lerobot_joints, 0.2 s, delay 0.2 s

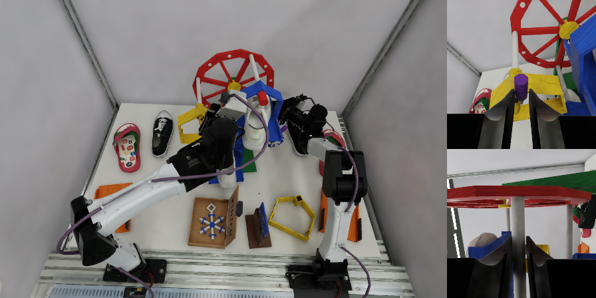R joints 2 127 86 52 -49 106, 554 -132 254, 61 79 12, -4 18 -98, 14. L joints -56 89 90 -7 -62 17, 357 70 402, 99 12 -5, 9 -93 -36, 14. Camera -127 33 931, 57 0 -82, 3 -100 3
{"right_j1.pos": 1.7, "right_j2.pos": 127.3, "right_j3.pos": 86.1, "right_j4.pos": 51.5, "right_j5.pos": -49.3, "right_j6.pos": 106.2, "right_grip.pos": 16, "left_j1.pos": -55.6, "left_j2.pos": 89.0, "left_j3.pos": 89.7, "left_j4.pos": -7.2, "left_j5.pos": -61.8, "left_j6.pos": 16.7, "left_grip.pos": 16}

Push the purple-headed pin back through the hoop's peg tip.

{"right_j1.pos": 1.8, "right_j2.pos": 127.7, "right_j3.pos": 86.3, "right_j4.pos": 51.7, "right_j5.pos": -50.4, "right_j6.pos": 106.0, "right_grip.pos": 0, "left_j1.pos": -53.5, "left_j2.pos": 88.6, "left_j3.pos": 86.4, "left_j4.pos": 0.6, "left_j5.pos": -61.2, "left_j6.pos": 20.4, "left_grip.pos": 0}
